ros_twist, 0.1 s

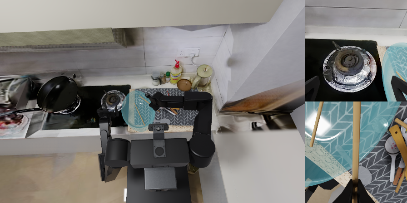R 401 0 152, 0 5 -100, 72 -70 -3, 6. L 401 347 199, 93 1 -37, 2 -100 3, 100. Camera -171 23 1298, 48 0 -88, -3 -100 -2

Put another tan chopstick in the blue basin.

right_twist: {linear: {x: -0.082, y: 0.124, z: -0.011}, angular: {x: -0.14, y: 0.10, z: -0.54}}
right_gripper: {position: 0.000}
left_twist: {linear: {x: 0.000, y: 0.000, z: 0.000}, angular: {x: 0.00, y: 0.00, z: 0.00}}
left_gripper: {position: 0.099}
